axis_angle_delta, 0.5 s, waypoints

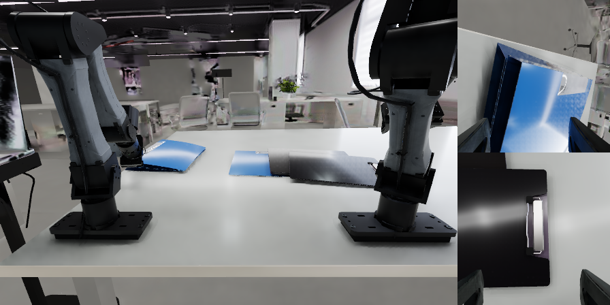R 215 -435 174, 62 -12 -78, -20 -98 0, 71. L 333 385 63, 78 30 -55, 53 13 84, 58. Camera -408 8 307, 95 5 -30, 4 -100 -3

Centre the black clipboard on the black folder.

right rotation: 0.63 -0.11 -0.77 0.1; gripper: 7.2
left position: -1.4 -0.2 2.9; rotation: -0.55 -0.55 -0.63 0.9; gripper: 6.5
